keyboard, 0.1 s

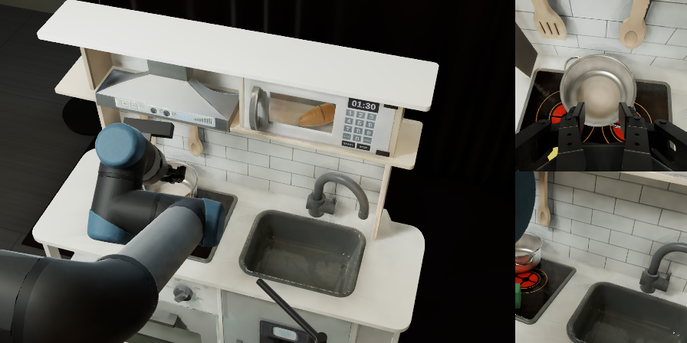R -195 1016 992, 11 83 55, 98 -1 -18, 36. Camera 1140, 0 71 70, 100 0 0

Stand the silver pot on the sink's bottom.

> a7 f5 w3 q1
